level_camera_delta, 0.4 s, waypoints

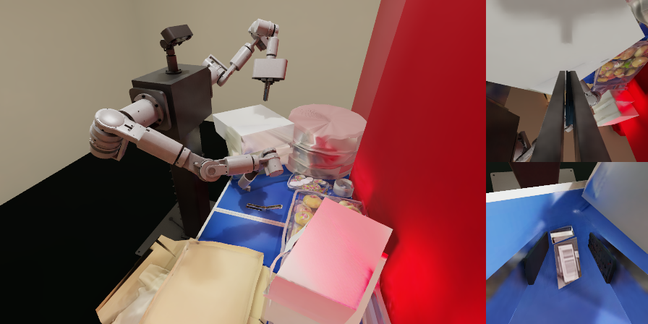R -1 775 939, -34 85 41, 55 -18 82, 45. L 111 399 1138, -13 87 -48, 92 -8 -39, 0. Camera 803, 0 56 83, 100 0 0

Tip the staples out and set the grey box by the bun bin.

R499508501500500500497 L500500500500500500500
